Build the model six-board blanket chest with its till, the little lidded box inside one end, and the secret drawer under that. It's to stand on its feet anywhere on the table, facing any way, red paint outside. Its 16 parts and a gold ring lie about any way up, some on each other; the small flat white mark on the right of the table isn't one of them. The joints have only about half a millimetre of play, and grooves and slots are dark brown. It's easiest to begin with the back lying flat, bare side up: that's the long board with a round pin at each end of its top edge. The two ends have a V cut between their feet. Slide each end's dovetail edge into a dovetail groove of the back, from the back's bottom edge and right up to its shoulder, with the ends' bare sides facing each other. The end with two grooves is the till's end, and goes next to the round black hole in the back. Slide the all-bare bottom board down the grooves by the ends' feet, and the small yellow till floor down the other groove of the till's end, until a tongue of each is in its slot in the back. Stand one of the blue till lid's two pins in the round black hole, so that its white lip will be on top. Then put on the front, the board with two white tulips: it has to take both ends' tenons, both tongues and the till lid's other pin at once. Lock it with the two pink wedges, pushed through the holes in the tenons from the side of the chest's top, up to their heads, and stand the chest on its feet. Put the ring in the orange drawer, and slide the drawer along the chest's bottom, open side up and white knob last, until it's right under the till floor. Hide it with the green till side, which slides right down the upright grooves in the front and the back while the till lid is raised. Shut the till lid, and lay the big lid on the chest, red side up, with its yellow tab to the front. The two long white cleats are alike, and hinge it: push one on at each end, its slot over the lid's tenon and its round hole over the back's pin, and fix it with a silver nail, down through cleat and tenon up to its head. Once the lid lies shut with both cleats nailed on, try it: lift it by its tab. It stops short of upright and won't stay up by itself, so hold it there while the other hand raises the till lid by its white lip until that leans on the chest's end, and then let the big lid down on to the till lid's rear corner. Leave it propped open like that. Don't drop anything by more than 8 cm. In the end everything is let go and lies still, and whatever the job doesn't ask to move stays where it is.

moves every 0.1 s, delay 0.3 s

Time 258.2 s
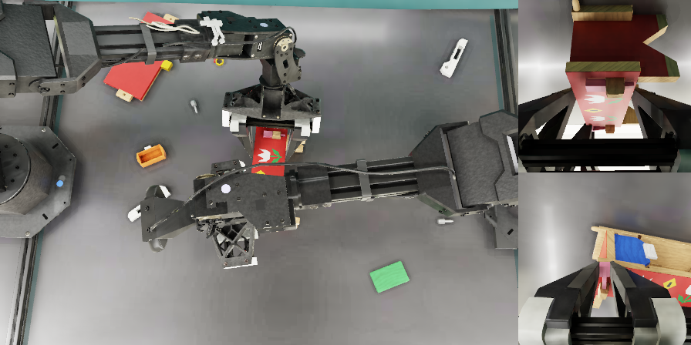C576 R494686275516599503488499599008 L503688304496587450600500492053

R505501502499507500492
R507499503499507500492
R508500503499507500492 L499502501
R509501502500505499492 L499502501
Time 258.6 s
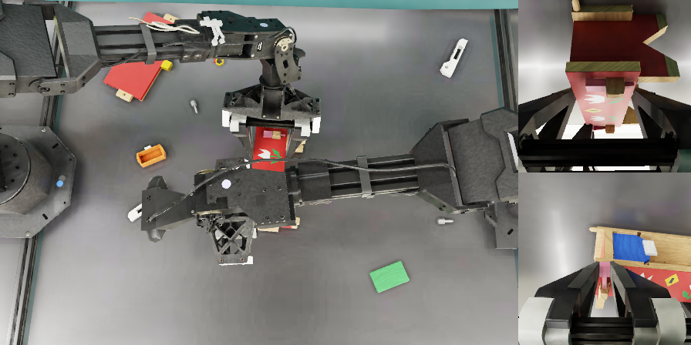C576 R495686276516599501497499600008 L503688304496587450600500492053

R509500502
R508501502
R508501502
R509501501500501499492
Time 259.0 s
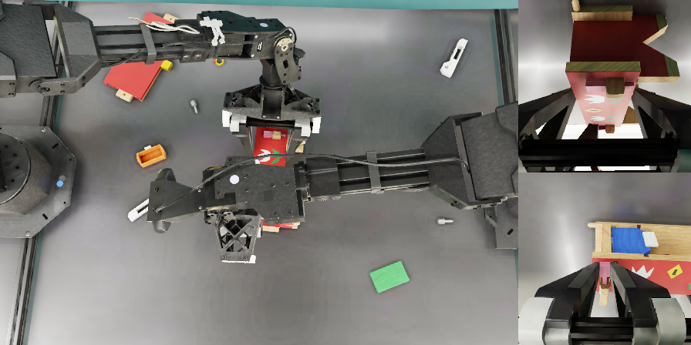C576 R497686276515599500504499600008 L503688304496587450600500492053

R507501501
R504500502
R502501502
R502501501
